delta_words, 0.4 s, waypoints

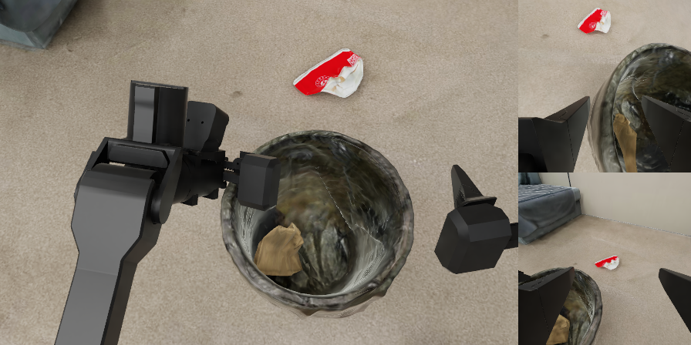R 231 368 175, -15 38 92, 99 0 16, 86. L -36 528 260, 47 74 48, 87 -32 -36, 52. Camera 817, -1 90 43, 100 1 0

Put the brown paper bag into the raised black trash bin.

R right 0 L up 29 tipaway 0 open 1
